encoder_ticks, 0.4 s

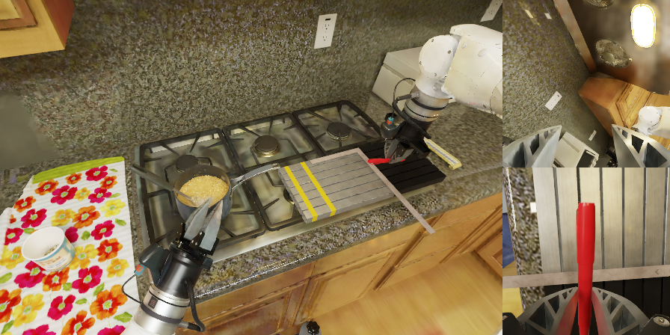R joints 47 -58 -98 -51 71 -22 76, 477 -486 155, 7 3 -100, 99 -8 7, 10. L joints 58 -24 -19 -123 -99 -39 -20, 430 10 243, 63 -65 43, -75 -34 57, 43. Camera 95 56 684, 65 -24 -72, -35 -94 0
2578,1392,936,1469,2856,1802,2913,10,2706,1780,1827,648,927,1604,1824,43

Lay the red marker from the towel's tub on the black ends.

2554,1401,900,1488,2792,1763,2845,3,2706,1780,1827,648,927,1605,1824,44
